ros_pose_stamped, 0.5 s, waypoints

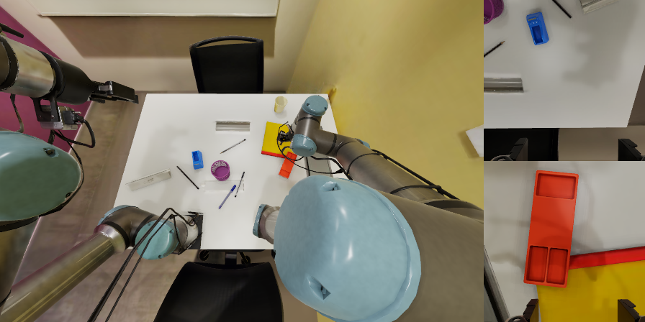R 414 -260 68, 2 -1 -100, 32 95 -1, 78. L 374 320 439, 50 -1 -86, 2 100 0, 88. Camera 71 -14 764, 35 0 -94, 0 -100 0
right_pose: {position: {x: 0.4139, y: -0.2598, z: 0.0679}, orientation: {x: 0.164, y: 0.986, z: -0.005, w: 0.013}}
right_gripper: {position: 0.0783}
left_pose: {position: {x: 0.3738, y: 0.3198, z: 0.4390}, orientation: {x: 0.008, y: 0.965, z: -0.003, w: 0.260}}
left_gripper: {position: 0.0876}

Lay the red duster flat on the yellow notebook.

right_pose: {position: {x: 0.3258, y: -0.2649, z: 0.0824}, orientation: {x: 0.220, y: 0.975, z: -0.007, w: 0.035}}
right_gripper: {position: 0.0781}
